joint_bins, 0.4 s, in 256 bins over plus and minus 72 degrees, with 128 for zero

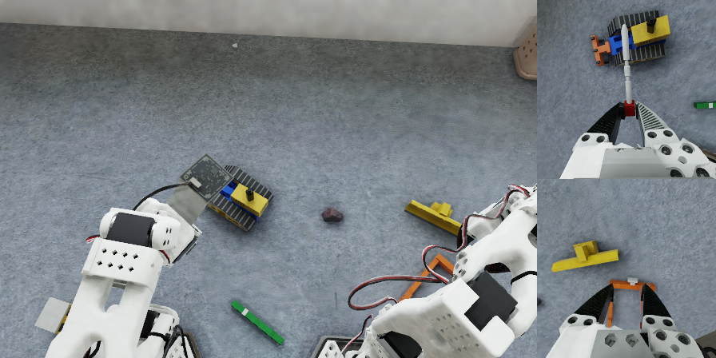R joints 48 7 10 73 -78, 127 -277 56, 0 -1 -100, -65 -76 1, 25. L joints 6 -51 55 68 -119, 135 90 74, 29 -5 -95, -62 -77 -15, 11. Camera -2 0 553, 41 -1 -91, 3 -100 3

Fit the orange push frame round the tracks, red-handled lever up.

129 132 132 122 128 57 128 128 128 128 128 0
